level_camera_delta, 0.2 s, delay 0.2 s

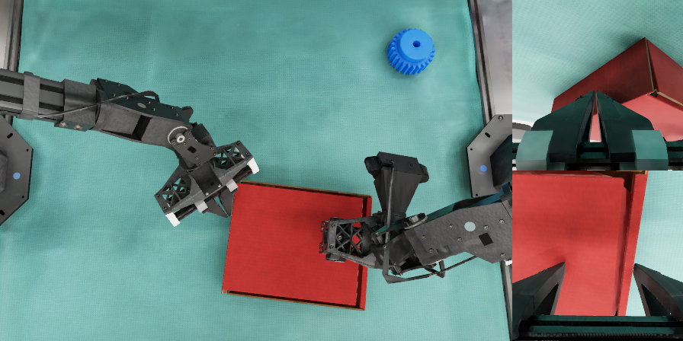R 167 719 39, -18 98 2, 98 18 -11, 65. L -35 731 97, 27 88 -39, 83 0 56, 0. Camera 786, 2 98 22, 100 -2 0

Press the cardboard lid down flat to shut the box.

R500500500500500500501 L514498495500500499500
